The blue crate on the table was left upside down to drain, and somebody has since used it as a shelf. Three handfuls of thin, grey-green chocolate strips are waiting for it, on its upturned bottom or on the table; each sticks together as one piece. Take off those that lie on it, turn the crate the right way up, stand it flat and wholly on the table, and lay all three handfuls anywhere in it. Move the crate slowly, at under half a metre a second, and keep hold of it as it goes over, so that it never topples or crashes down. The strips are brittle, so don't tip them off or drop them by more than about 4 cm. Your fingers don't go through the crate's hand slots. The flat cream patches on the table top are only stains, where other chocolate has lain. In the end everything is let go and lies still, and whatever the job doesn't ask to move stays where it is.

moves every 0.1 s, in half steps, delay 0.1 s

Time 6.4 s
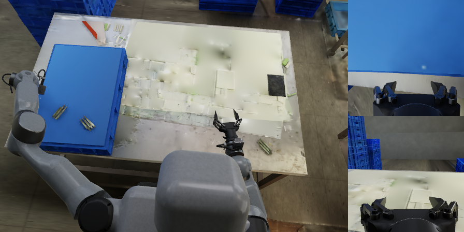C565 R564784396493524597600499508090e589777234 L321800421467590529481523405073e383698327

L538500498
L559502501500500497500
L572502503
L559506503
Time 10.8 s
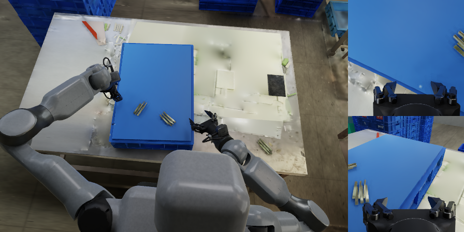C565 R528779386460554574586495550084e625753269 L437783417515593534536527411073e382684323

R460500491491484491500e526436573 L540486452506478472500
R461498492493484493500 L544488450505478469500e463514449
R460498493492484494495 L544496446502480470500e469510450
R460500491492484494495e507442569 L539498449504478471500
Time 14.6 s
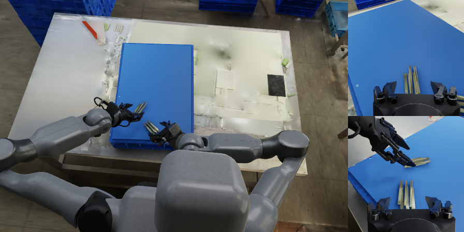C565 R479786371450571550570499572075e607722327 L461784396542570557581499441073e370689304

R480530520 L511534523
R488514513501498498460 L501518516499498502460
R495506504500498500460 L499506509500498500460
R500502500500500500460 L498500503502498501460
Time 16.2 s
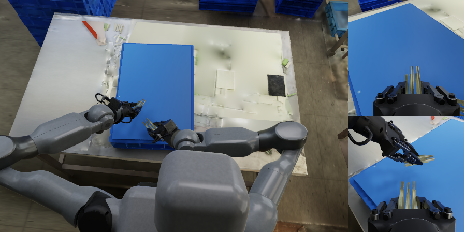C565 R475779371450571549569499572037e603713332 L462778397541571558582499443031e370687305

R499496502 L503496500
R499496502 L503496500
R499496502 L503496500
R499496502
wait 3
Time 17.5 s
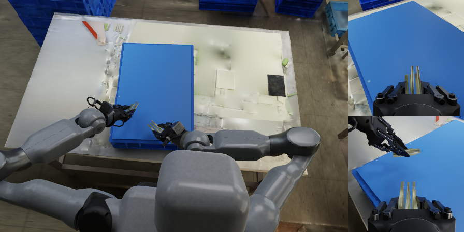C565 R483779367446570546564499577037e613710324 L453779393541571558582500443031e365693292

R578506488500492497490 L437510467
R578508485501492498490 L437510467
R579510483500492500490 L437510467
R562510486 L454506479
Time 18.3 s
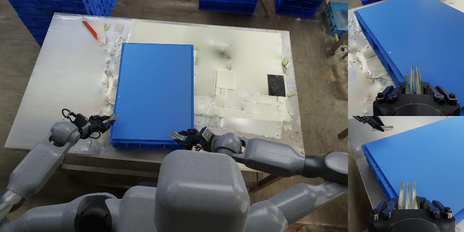C565 R507781359439571537551499586037e634701298 L429782380542571557581500441031e363714260

R561506490498496499490 L455520480
R567508482500492500490 L453530476e504486468
R583510484500494500490 L444538472e504480468
R557508492 L462526480
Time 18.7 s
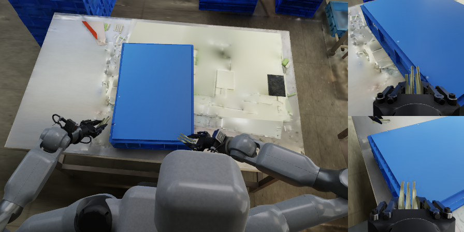C565 R518782355437571532544498590037e639700283 L420785376542570557581499441031e365715252

R556508494500496500490 L469540485
R563510481500490500490 L473556486
R582514483498492499490 L466576478
R571524487498492499490 L472578480497502500490
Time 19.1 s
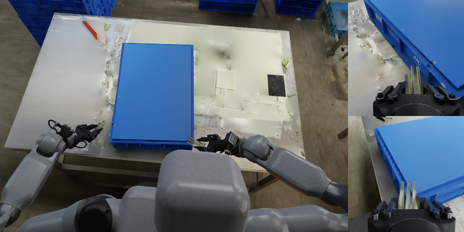C565 R529784351435571528538499592037e642700270 L414793374542570558581500442031e365714250

R562534493500492500490 L476578485
R554540490500490500490 L478578486
R544560490498490499490 L482570487
R532574494497490498490 L487562488
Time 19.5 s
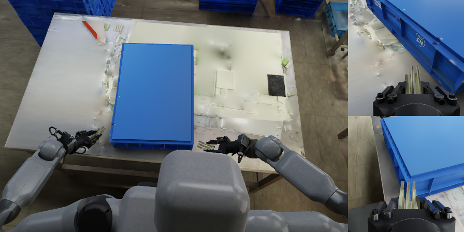C565 R540789350433570524531497595037e642701264 L410807372542570557581500441031e364712254

R524576490496488499490 L490550493
R515576493496488499490 L492538494
R514582495497490498490 L495528496
R509574494497490498490 L497522498
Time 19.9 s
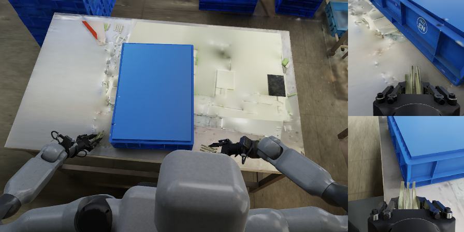C565 R544802350431570518523497597037e642702271 L409816371542571557581499441031e363710259

R507570493497492498490 L497512498499500502528
R508570496498492499490e491524540 L497506498499500502528
R505558494497494500490e492524529 L498502499500500500523
R503544492 L501502498500500500506
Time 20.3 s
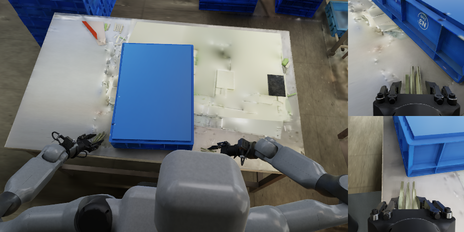C565 R545814350431571514518497598037e640704279 L408818370542571557581500441055e362709261

R500522493498500499523
R502510497498500499523
R502506494498500499519
R502504494498500499506
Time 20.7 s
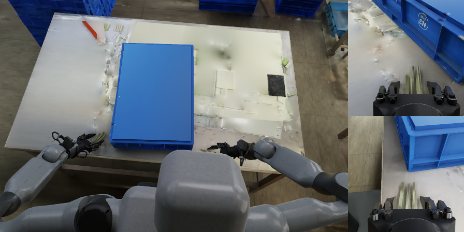C565 R545818350431571513517498598055e640706281 L408818370542571557581500441058e362709261

R502504497
R502504497
R502504497
R502502497 L498484499499498492500
L498468499497494483500
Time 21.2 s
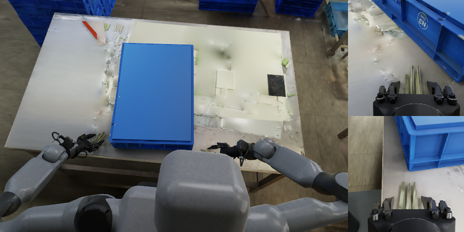C565 R545818349431571513517499598058e640706281 L409817370543571556581498441058e363710260

L492454504496488475500
L494446505495486469500
R503488500500506503500 L491448519495484466500
R504474501498512506500 L493452530496482465500
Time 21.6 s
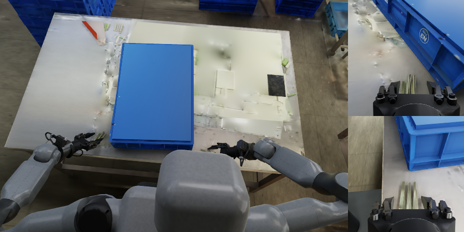C565 R545818349431571513518499598058e640706280 L409808370552564557583480448058e364712255

R506460502499518509500 L496464546495482466500
R505450506499520509500 L501476553493484465500
R506440509499524512500 L503480561493486465500
R505432514501526513500 L500484562492484467500
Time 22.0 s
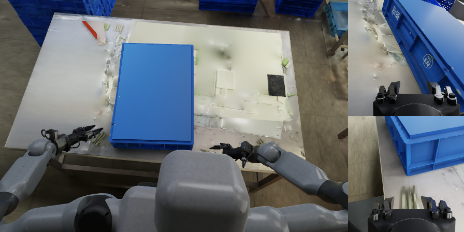C565 R546811348429567520529503596058e641704272 L410800380560551562580456459058e363710263

R507432515499528512500 L500488557492486470500
R503456512500518507500 L496498532495492484500
R502454514501516508500 L496508526492494484500
R503444517499524512493 L504498542492486470500
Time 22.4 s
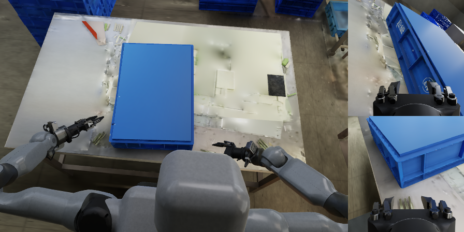C565 R547801350428563530543507590058e642703261 L411796391563540566572439468058e364697287

R502432521498528513493 L511494563494486468500
R500432520498528513492 L511500560493486465492
R499430522499528512495 L514502559493486465492
R500430520499528512494 L515504561492486467488
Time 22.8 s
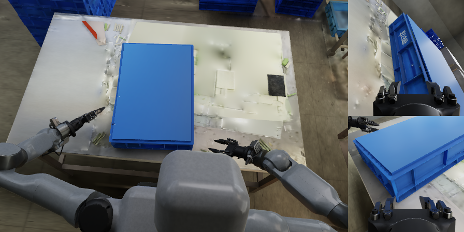C565 R547790353430558542559513580051e642702252 L414794403565527571557421479054e369698304

R499428522501526513500 L517502562493486465493
R500430520499526514494 L519500563493484465490
R500430520498528513500 L517502562493484465493
R499432519499528512494e492490467 L517500562494486464489e521554525
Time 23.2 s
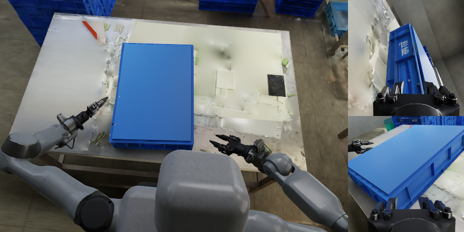C565 R547777357434553554572521566044e641702243 L417793416561515578536407489042e374705314

R498436516502524511500e494488474 L516500556495488469492e517556515
R496462505500514507500 L506498539497490480495
R499472504498512506500 L505498534497492483500
R500474507498512506500 L505500531497492483500
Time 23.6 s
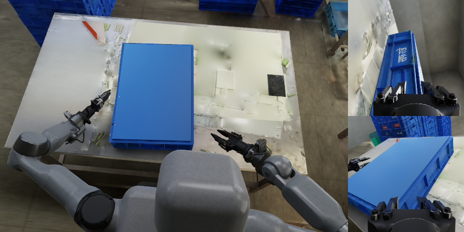C565 R547767360440549563579527555040e640700238 L420793426557506582518402494033e378714318

R500472507499510504500 L506496529495494489500
R499482504 L501496516
R498488503 L498494506
R499494502 L496500499
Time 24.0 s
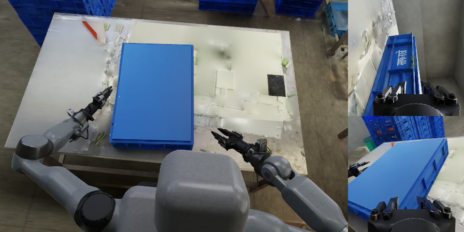C565 R547764361442549565581529550040e639701237 L422793430555504583512401497033e378718317

R500496503 L496500499
R500496503
R500496503
hold
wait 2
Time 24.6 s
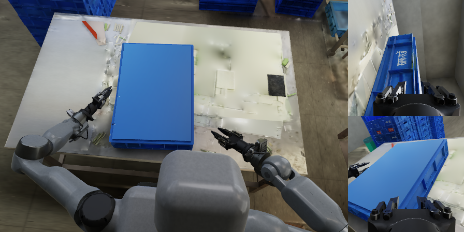C565 R547763361442548566581529550040e639701237 L421793430555504583512401497033e378718316

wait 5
R499496502 L501498506498500499500
R499496502 L501498506
L500498503
hold
hold
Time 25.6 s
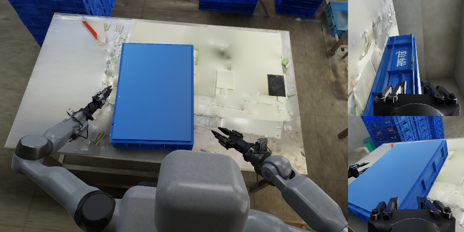C565 R547763361442548566582529550040e639701237 L421792431555505583512401498033e378718316

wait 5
R500498500502502501500 L503500502
hold
hold
hold
hold
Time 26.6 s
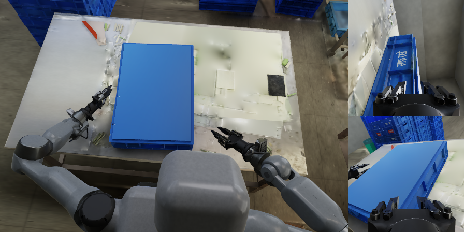C565 R547762361442548566582529550040e639701237 L421792431555505583512401498033e378718316

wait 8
R500500497 L499500502500502500500
hold
hold
hold
hold
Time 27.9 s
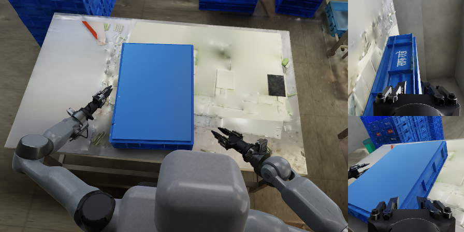C565 R547762361443548567582529550040e639701236 L422793431555505583512401498033e378719317

L510500507500504500493
L518502516499506502493
L528502523499508504488
L527502524499508504492
L518498520499506504495
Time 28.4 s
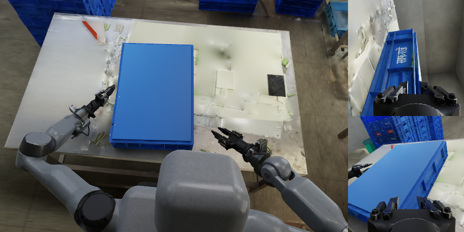C565 R547762361443548567582529550040e639701236 L426793434559506581513401498023e380719320

L514500515500504503500
L512498514
L516500509499502502500
L511502505499502502494
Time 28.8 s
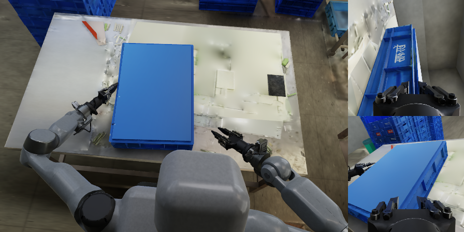C565 R547762361443548567582529550040e639701236 L429793437561507579514401498020e383720322

L513498507502502501494
L513498507500500500495
L510498507
L511498505
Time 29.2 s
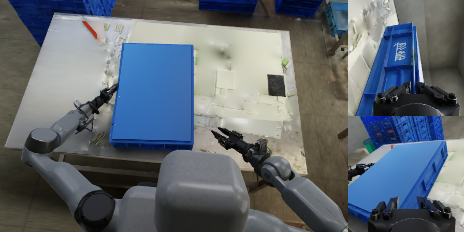C565 R547762361443548567582529550040e639701236 L431794437561508579515401498014e383720323

L508496506503500500486
L508496503501502498486
L506496502500502500493
L504498501
